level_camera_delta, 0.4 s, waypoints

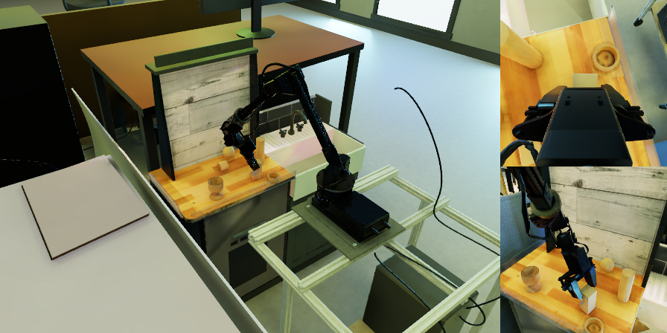R 10 706 1062, 45 87 18, 34 2 -94, 42. Camera 766, 0 56 83, 100 0 0

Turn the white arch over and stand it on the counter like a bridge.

R508491502482500547501
